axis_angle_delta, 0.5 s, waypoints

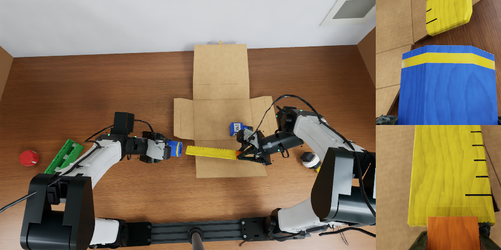R 233 -161 88, -11 77 -63, 87 -23 -44, 20. L 276 90 60, 10 -76 -64, -94 15 -32, 53. Camera 68 20 797, 37 -1 -93, -4 -100 -1

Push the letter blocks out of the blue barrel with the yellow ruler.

right position: 0.2 2.6 -0.2; rotation: 0.25 0.97 0.06 1.3; gripper: 1.6
left rotation: 0.07 0.34 0.94 0.1; gripper: 1.3
